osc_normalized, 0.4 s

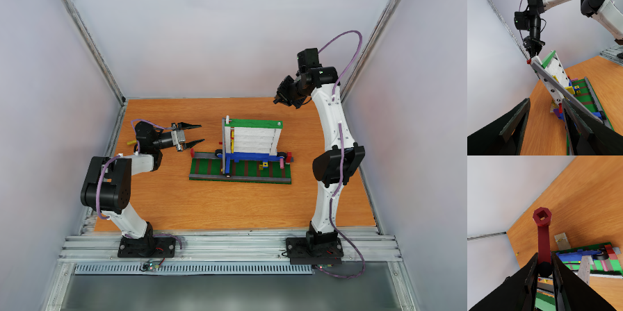R 478 -181 287, 46 38 -80, -39 -72 -57, 16. L 356 115 231, 23 -97 2, -84 -21 -51, 48. Camera -173 -9 944, 52 0 -85, 0 -100 0

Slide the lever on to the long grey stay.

[-0.142, 0.113, 0.220, 0.206, -0.053, -0.002, 1.00, -0.052, 0.007, 0.023, 0.078, -0.194, 0.061, -0.04]
